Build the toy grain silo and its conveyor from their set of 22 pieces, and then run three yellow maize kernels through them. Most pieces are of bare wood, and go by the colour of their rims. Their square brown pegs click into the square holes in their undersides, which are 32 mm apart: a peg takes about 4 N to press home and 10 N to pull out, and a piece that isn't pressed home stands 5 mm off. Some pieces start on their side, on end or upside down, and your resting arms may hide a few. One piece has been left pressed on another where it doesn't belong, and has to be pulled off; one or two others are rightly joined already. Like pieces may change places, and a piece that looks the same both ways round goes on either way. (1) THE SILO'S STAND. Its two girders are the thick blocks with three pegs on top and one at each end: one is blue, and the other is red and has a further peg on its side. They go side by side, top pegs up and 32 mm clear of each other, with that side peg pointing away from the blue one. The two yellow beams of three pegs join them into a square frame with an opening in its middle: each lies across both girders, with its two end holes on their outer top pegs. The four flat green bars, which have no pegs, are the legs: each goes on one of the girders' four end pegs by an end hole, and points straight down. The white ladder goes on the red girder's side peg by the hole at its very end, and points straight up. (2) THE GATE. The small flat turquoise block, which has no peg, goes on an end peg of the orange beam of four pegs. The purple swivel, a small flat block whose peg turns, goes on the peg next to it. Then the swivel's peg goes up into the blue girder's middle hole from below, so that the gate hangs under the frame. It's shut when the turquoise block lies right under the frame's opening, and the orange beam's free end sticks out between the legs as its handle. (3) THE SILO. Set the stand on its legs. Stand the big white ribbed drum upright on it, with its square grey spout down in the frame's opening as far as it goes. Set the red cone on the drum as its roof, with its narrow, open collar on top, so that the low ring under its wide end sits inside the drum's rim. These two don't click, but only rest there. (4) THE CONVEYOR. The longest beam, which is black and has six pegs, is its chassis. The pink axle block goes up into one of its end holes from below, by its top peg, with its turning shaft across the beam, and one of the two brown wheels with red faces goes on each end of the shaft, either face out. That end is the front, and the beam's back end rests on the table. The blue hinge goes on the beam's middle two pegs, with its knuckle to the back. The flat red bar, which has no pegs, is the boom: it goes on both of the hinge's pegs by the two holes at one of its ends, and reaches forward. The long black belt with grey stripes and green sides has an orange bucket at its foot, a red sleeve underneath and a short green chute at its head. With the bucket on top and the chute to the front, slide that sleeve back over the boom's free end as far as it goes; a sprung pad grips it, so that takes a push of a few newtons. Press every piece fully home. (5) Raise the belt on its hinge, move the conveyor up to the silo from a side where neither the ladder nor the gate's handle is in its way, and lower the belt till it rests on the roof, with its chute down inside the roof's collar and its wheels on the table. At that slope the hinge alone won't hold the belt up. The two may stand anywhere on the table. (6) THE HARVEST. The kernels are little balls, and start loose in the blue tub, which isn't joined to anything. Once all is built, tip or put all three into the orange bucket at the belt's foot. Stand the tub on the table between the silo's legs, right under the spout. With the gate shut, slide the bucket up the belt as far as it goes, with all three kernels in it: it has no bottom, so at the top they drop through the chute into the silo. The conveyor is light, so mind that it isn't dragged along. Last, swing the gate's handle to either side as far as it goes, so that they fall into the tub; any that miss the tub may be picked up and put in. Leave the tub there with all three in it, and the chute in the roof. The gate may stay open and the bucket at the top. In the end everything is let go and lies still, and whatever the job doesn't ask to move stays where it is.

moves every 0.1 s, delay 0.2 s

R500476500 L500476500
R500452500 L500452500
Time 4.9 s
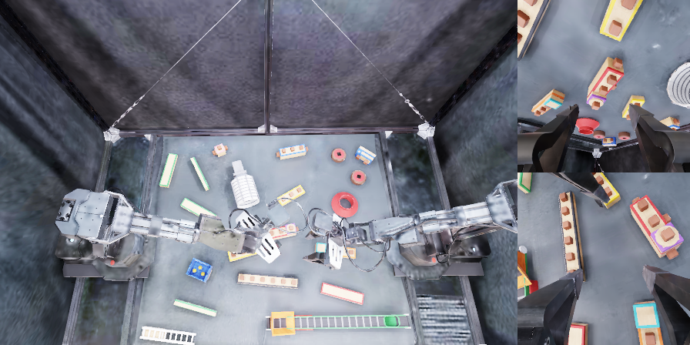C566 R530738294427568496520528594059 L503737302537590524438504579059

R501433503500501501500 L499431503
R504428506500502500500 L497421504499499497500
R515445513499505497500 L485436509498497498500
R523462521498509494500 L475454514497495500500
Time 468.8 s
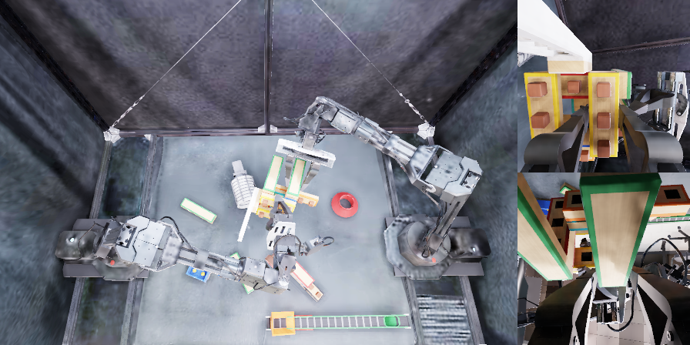C566 R521699325474571434595509471030 L508705320501526596516405526031

R500502499
hold
hold
hold
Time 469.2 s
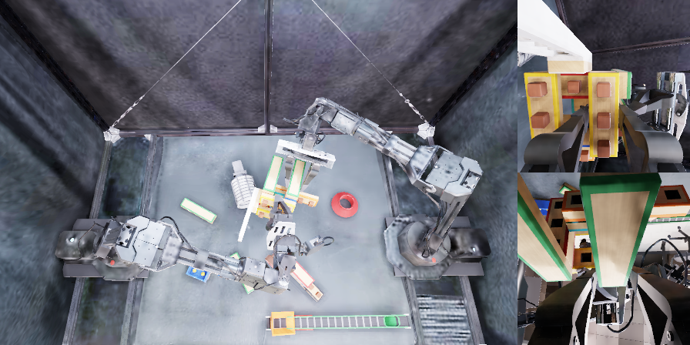C566 R521700325474571434595509472030 L508705320501527596516405526031

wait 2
R500503499499500499490
R500506499
R500505498
R500507498
R500508497
R500510498
R500511497
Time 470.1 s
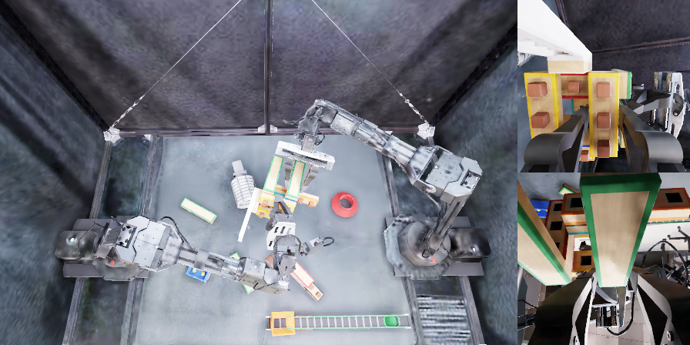C566 R521701325474570434595509471030 L508705320501527596516405526031

R500512497
R500512497
R499513497 L500498502
R499515497 L500498502
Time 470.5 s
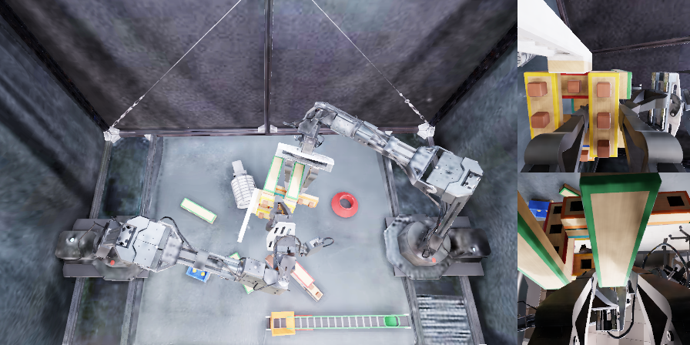C566 R520703324473570434595510471030 L508706320501527596516405527031

R500500500500500500490 L500498502
R500500500 L500497502
L500498502
R500503499 L500498502
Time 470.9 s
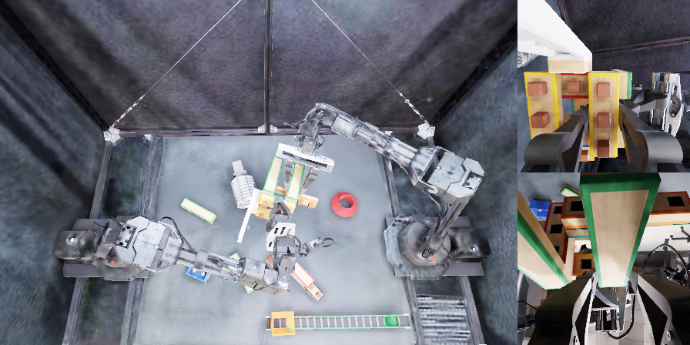C566 R520703324472570434595511471030 L507706319502527596517405527031

R499503499 L500499502
R499503499
R499503498499500499526 L500499502
R500503499500500499526
R499503500500499499521
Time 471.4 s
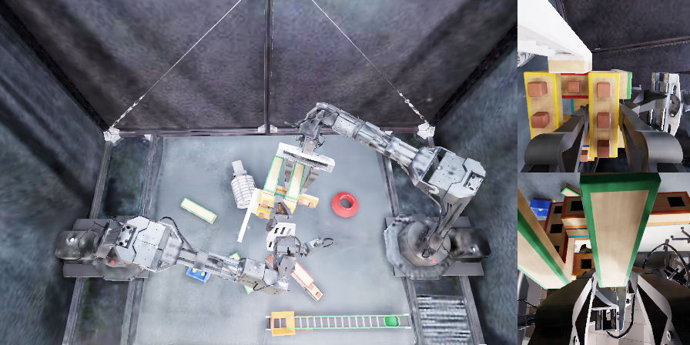C566 R520702324471570434595511471032 L508705320502526596516405526031

R498501501500500500505 L499505497
R501491511 L499505495
R505481520 L499505495
R509474527 L500504496
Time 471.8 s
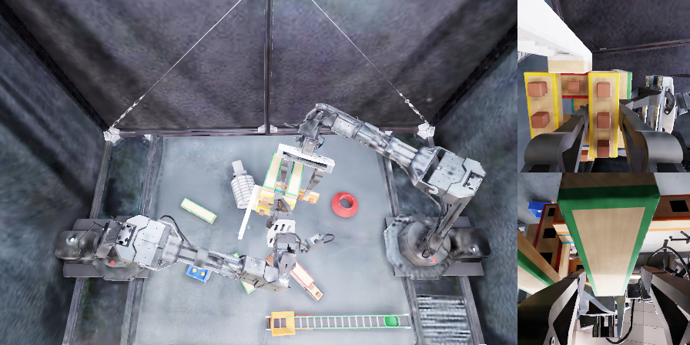C566 R521703324472570434595511471054 L508704321501525597514404525031

R512473532 L500502497
R509483523 L486497501496496498490
R505492512 L472493505492492495490
R501498504 L471492507492491494490
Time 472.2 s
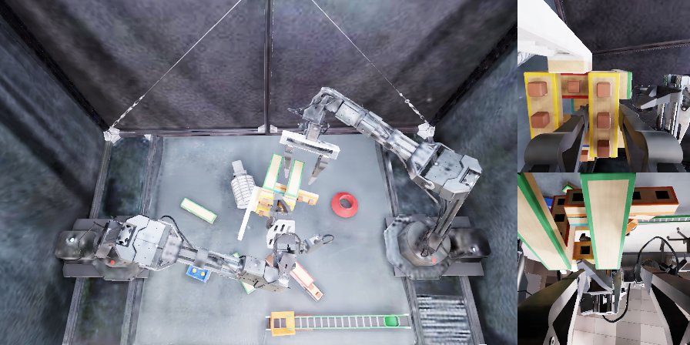C566 R523695331473570434595511472054 L507705321500527596515405527031

R500498502 L468493509491490493490
R499499502 L464495512490488493490
R499499502 L469496512491490494490
R499498502 L467497513491489494490
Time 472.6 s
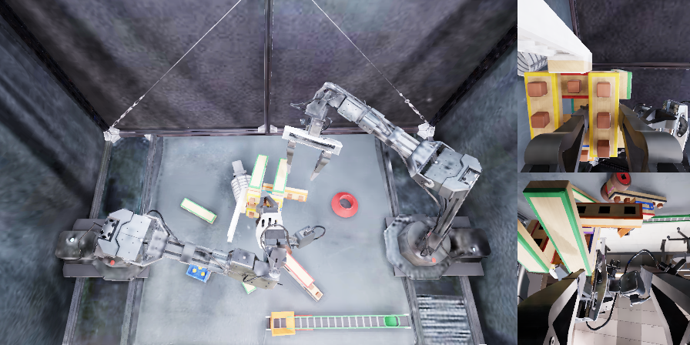C566 R524694332472570435595511472054 L497701321494537593504407537031

R500499502 L464500512490488493490
R500499503 L470501510492490494490
R499500502 L468503511491489494490
R500500502 L464505511489488494490
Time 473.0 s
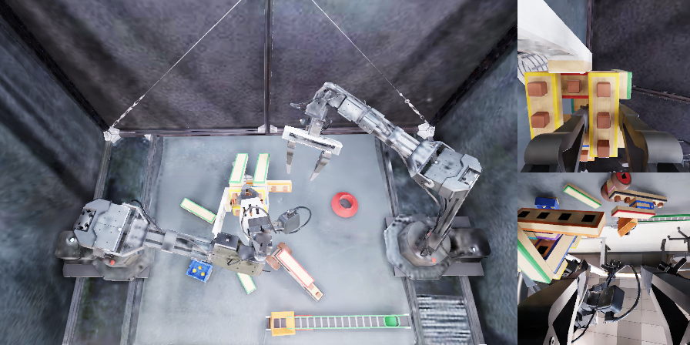C566 R524694332472570434595511472054 L487699324488547587491412547031

R500500502 L470505510491490495490
R492510495504497499500 L473506510492490495490
R483519486508493499500 L473508509492491495490
R477526478511490499500 L471508509491490495490
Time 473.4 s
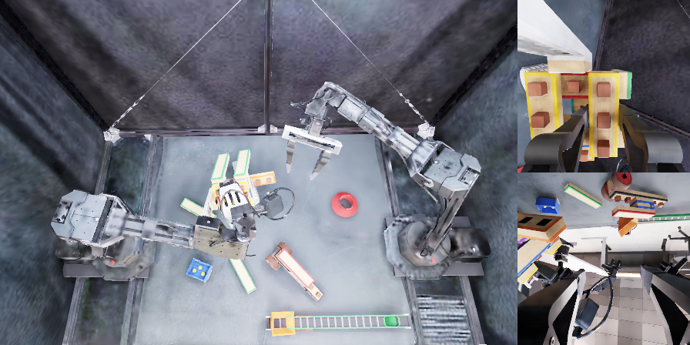C566 R524694333472570435595511471054 L475698327482559579476420555031

R474527472512487500500 L470508510491489495490
R474528474512488500500 L469509509491489495490
R475528476512488500500 L470509509491489495490
R475527476513488501500 L470510508490490495490
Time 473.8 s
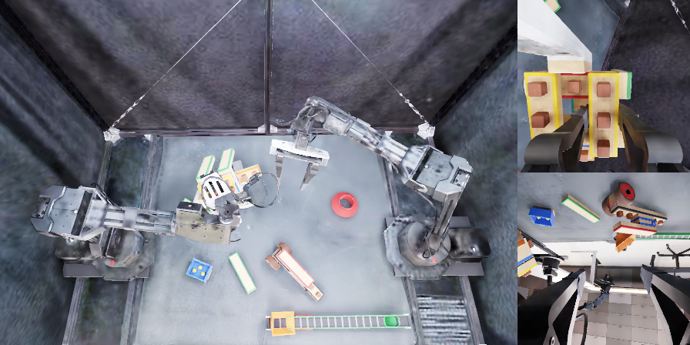C566 R517703326479578441598512482054 L465698329479569570463429559031

R476527476513488501500 L471510508490490495490
R476527476513488500500 L470510508490489495490
R475526476513488500500 L471511508490489495490
R475526476513488500500 L471511508490489495490
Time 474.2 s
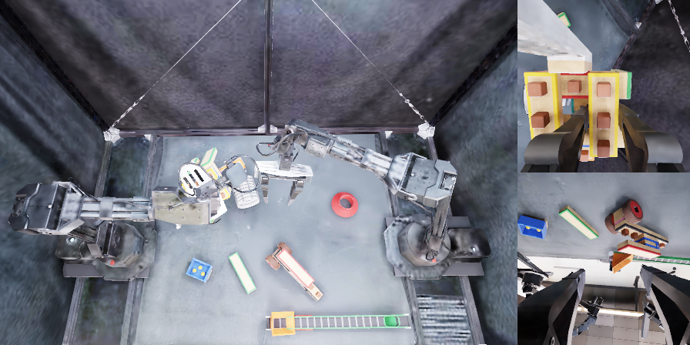C566 R509713318486586450599513496054 L454698332479578559449440562031

R475526477513488501500 L472511507490490496490
R475525476513488501500 L472511507490490496490
R476526477513488501500 L472511507489490496490
R476526477513488500500 L473511507489490496490
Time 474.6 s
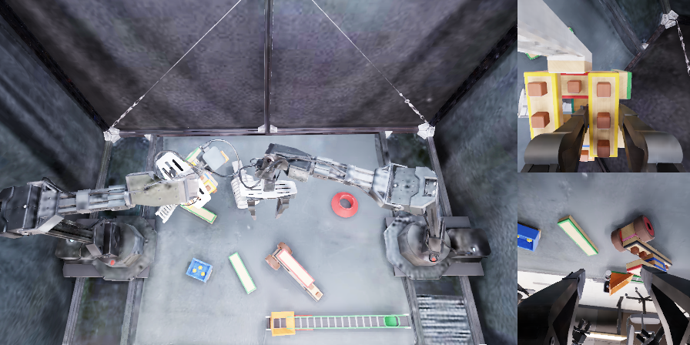C566 R501723311492592462599512510055 L443698334480586547436452560031

R475525477513488500500 L473512507489490496490
R475524476513488501500 L474512507489490496490
R474523476513489501500 L474513507488491496490
R474523476513489501500 L475514507488491496490
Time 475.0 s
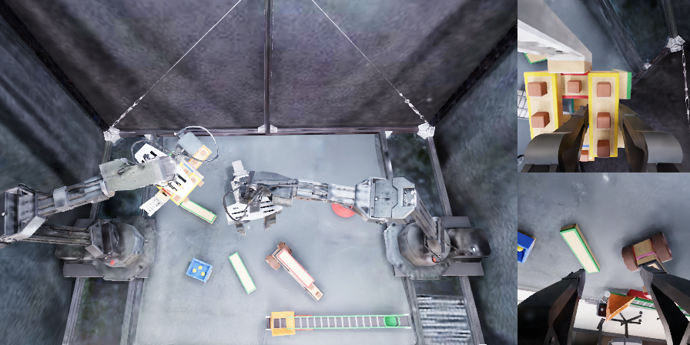C566 R494732304497596473597510523054 L434698336483591537426463557031

R475523477513489500500 L475515507488491496490
R475522477513489501500 L475515507488490495490
R477524479512490501500 L475516507487490495490
R480524481511491501500 L477517507487490495490
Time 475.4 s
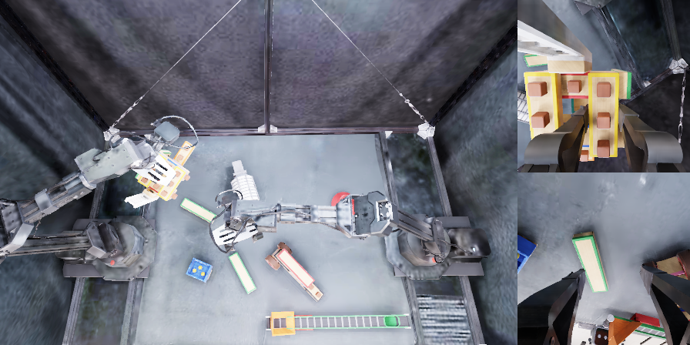C566 R484743296499599488593505538055 L422699339488596524417477551031

R484520485509492501500 L480517507488492495490
R488512490507494501500 L487516505490494497490
R493503494505497501500 L490515505491495497490
R496497497503498502500 L492515504491496497490
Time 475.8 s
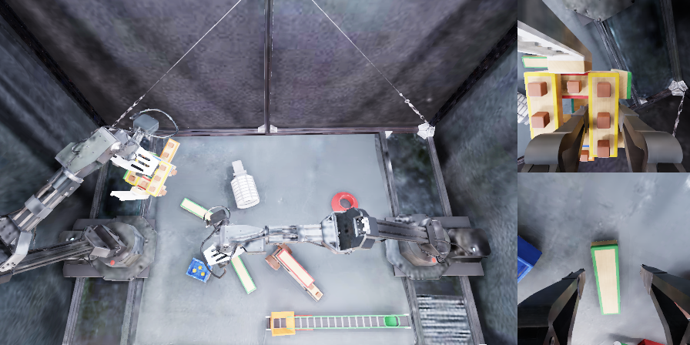C566 R479753290501600498589500546055 L412701341494599513410489542031

R498493499502498502500 L492515505491496497490
R498493499502498502500 L494514505492496498490
R499493498 L496513504493497498490
R499493498 L497513504493498498490
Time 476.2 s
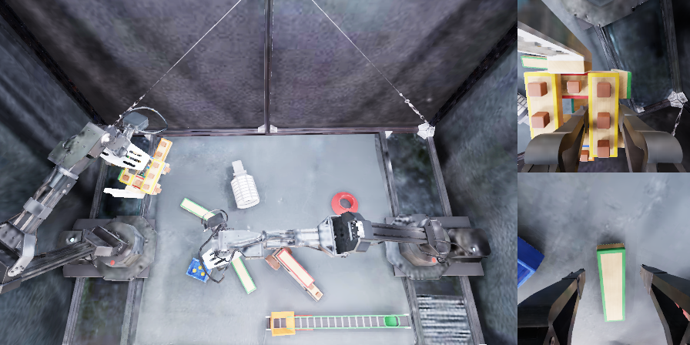C566 R477755289500600500588499547054 L408702342497600508408494539031

R499493497 L497513504493498498490
R499494497 L497513504493497498490
R499494499 L498512504493498498490
R499494500 L501511504494499499490
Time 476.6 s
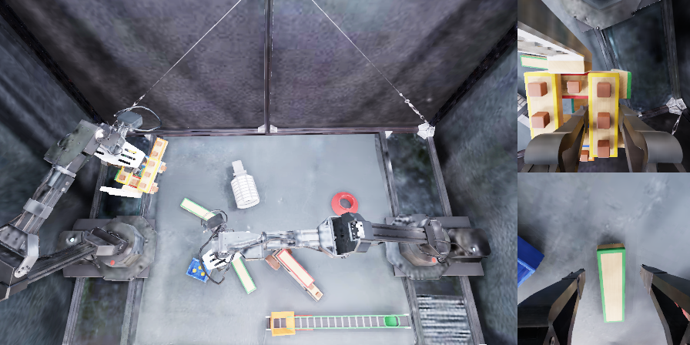C566 R477755289500600502588499548055 L404703342500600505406498535031

R500495500 L504511503494500500490
R499495500 L505511503494501500490
L505511502494501500490
L504510502495501500490
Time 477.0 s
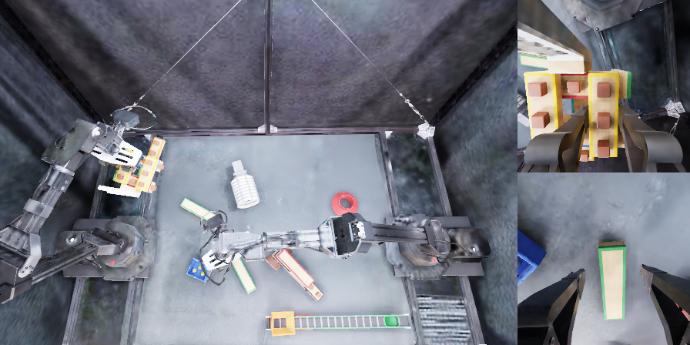C566 R477754289500600502587499548055 L403704343501600504406499533031

L503507502497500500490
L502505501
L501503500
hold
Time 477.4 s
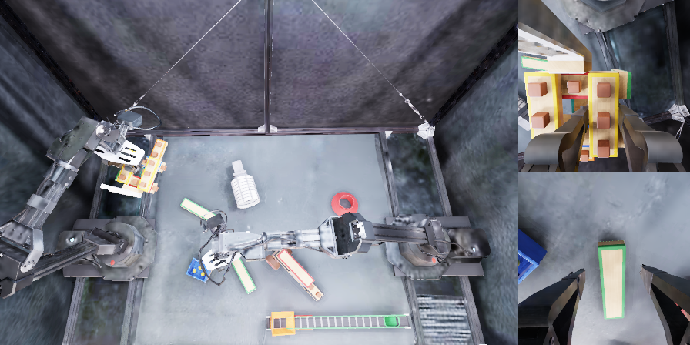C566 R477754289500600502587499548055 L404706343501600500406500534031

hold
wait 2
R502511500
R503518500499499499500
R504521500
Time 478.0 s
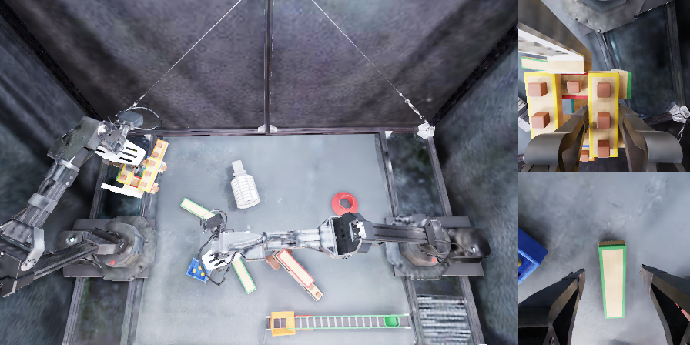C566 R477754289499600502587500548055 L404706343500600499406501534031

R504516501
R503513501
R502511501
R502511502
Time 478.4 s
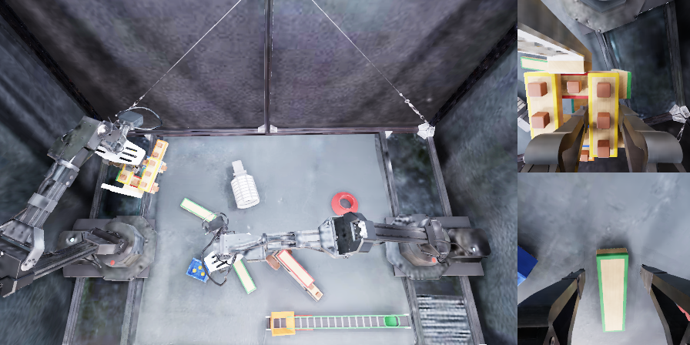C566 R478760288500600502587499549055 L404706343500600499406500534031

R502510501
R503509501
R501505501
R499500501500500500500
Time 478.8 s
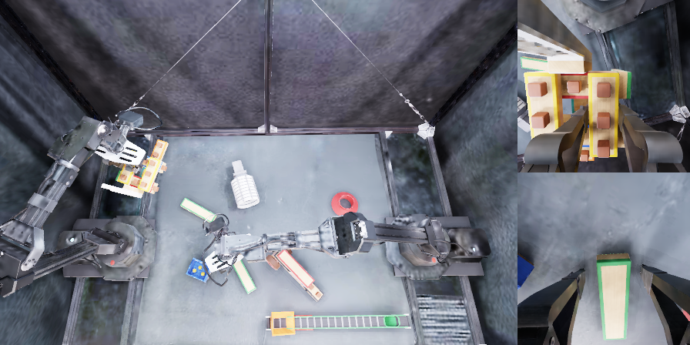C566 R478762288499600501587500549055 L404706343500600499406501534031

hold
R500503501
R500503501
R500504501
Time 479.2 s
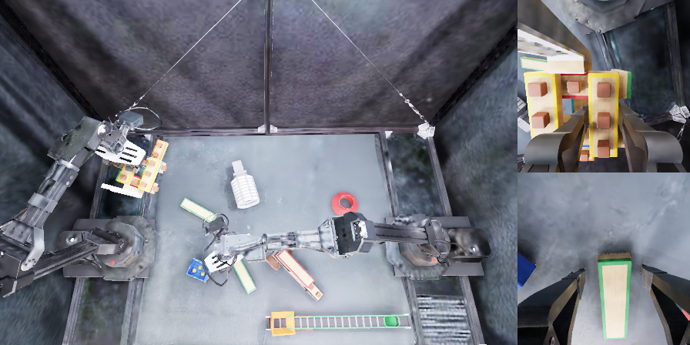C566 R477762288499600501587500549055 L404706343500600499406500534031

R501503501
R501505501
R501504501
R502504501
R501504501
R501504501
R501504501
R501504501
R501503501
hold
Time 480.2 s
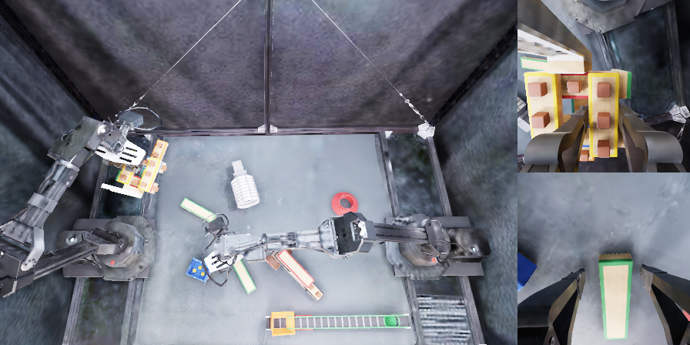C566 R477762288499600501587501550055 L404706343500600499406500534031

hold
R501500500500501500460
R500500500500501500460
R501500500500500500460
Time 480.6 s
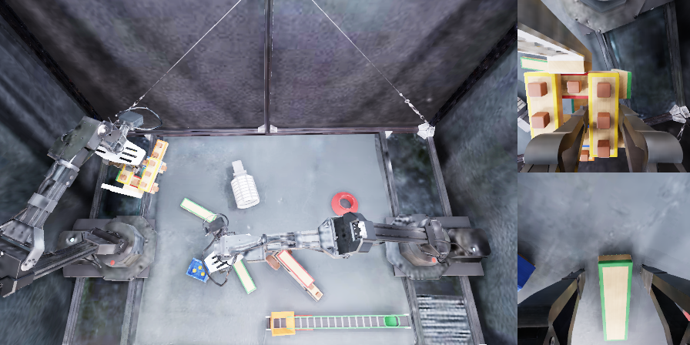C566 R477762288499600501587500550048 L404706343500600499406501534031

R500499500500500500470
R500499500500500500470
R500499500500500500470
hold
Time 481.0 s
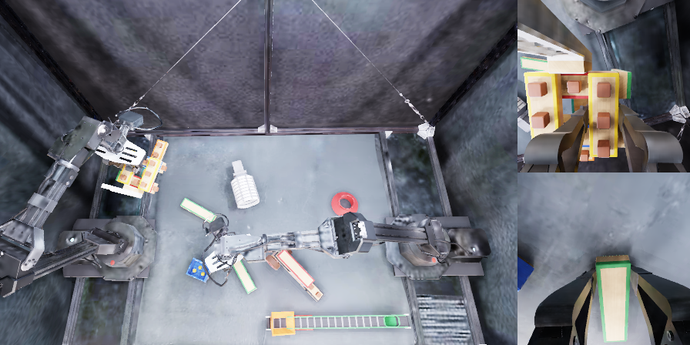C566 R478763288499600501587500550031 L404706343500600499406500534031

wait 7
R500481501500500501490 L512482495497501496490
R502463501501499502490 L526464491494502493490
R505443505504494507490 L538455488491503489490
R508433510508490511490 L545455486490504488490
R509439511509490512490 L545467485490504487490
R510449508508490510490 L544478486491504488490
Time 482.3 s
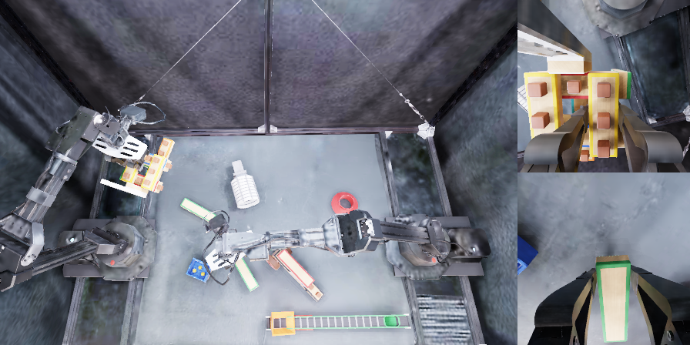C566 R479752290496600504585501553031 L413696340509599491407512535031

R510457505507490508490 L541486486491503488490
R510458505507491508490 L542491486491503488490
R511458506507491508490 L542494486491504488490
R510458506507491509490 L542496486491504488490
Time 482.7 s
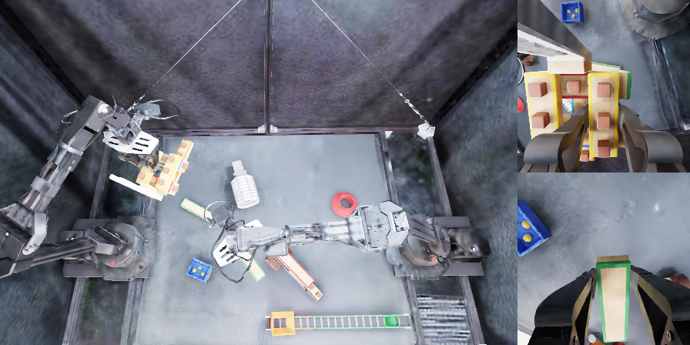C566 R483735294484598512578505562031 L427689335523595480411528536031

R510459505507491509490 L543496486491504488490
R510460506507491508490 L544495486491503487490
R510461505507491508490 L543495486491503487490
R510460505507491508490 L543497485491503487490
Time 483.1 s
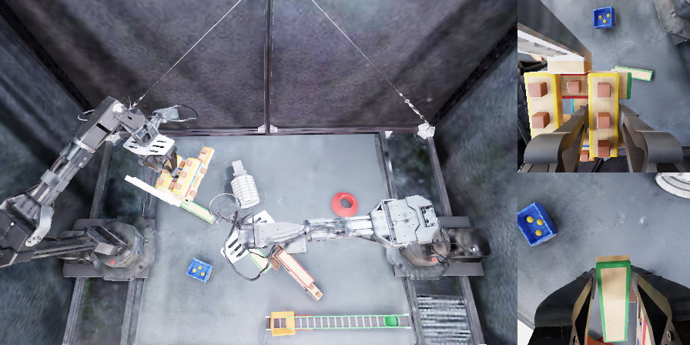C566 R486723297474595517572507569031 L439689331532590470416542535031

R510461505508491508490 L543500485490503487490
R509462506508491507490 L543501485490503488490
R509462505507490507490 L540508484490503489490
R510461506507491508490 L538515484490503489490
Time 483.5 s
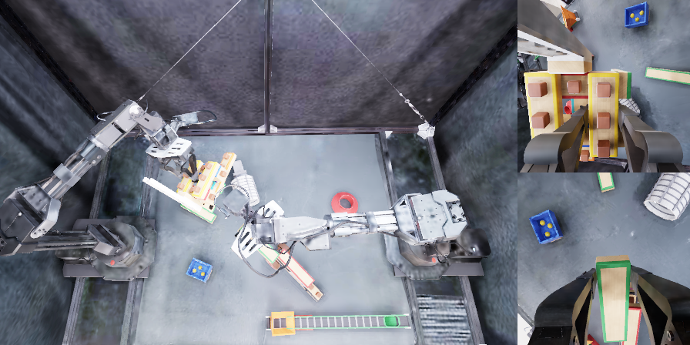C566 R489709300463590522564508576031 L453688327544581461425557533031

R509463506507491508490 L536518484490504489490
R508466507507492507490 L532520487492503490490
R507472506506493506490 L527520488493502491490
R506478505505494505490 L521517491494501493490
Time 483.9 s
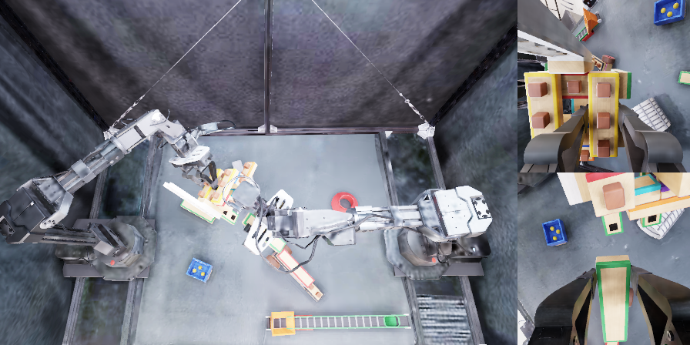C566 R493693303451583524554507584031 L467694323552569450434570528031

R504482504504495504490 L517514492495501494490
R503487505504496503490 L514511492496502495490
R502491505503497502490 L511507493497502496490
R498499505 L506503495498501497490
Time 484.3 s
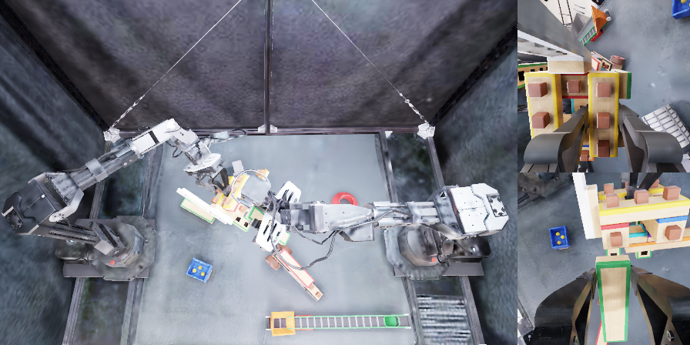C566 R495684304443579525547506588031 L474701321556563446439575525031

R495506506 L503499496498501497490
R493510507 L502498497
R492512506501499500490 L502498497
R491514505 L501498497
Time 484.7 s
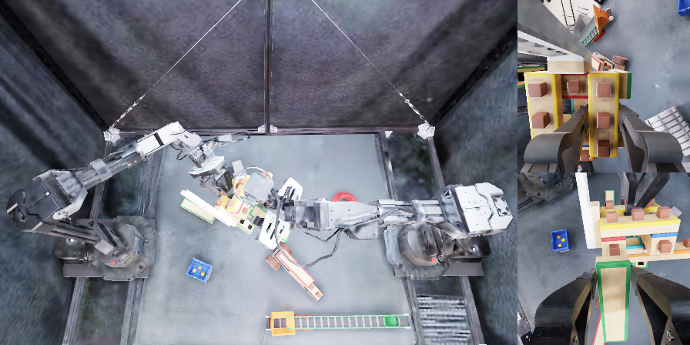C566 R495682305441577525545506589031 L476702320557561445441577524031

R491515504 L501497497
R493513504 L501498498
R495512503 L501499498
R496512502 L500500499
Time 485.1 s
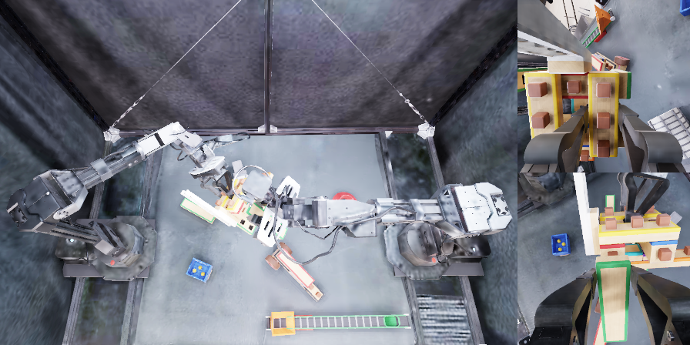C566 R493682306439576525544506589031 L476702320557560444442578524031

R496512501
R496510501
R497509502
R498505501
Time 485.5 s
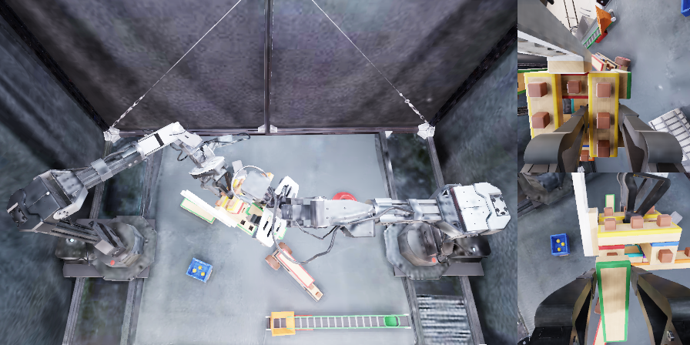C566 R493684307440576525544505589031 L476702320557560444442578524031

R499503500
hold
hold
hold
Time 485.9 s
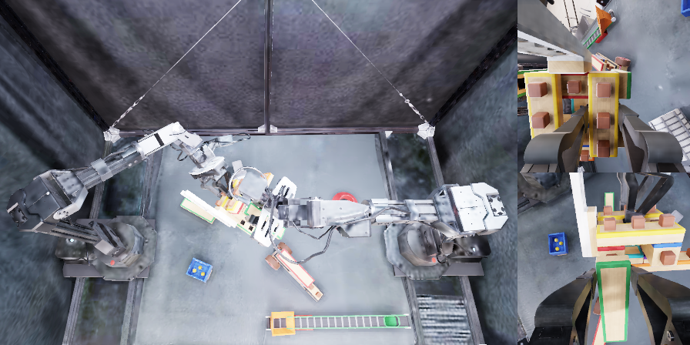C566 R492685307441577525544505590031 L476702320557560444442578524031

hold
R499501500
R499504501501500501490
R499505501
R499504501
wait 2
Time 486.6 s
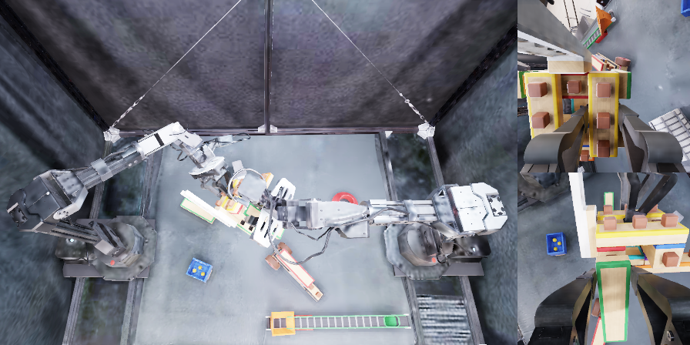C566 R492687307441576526544504590031 L476702320557560444442578524031

hold
hold
hold
R500498500
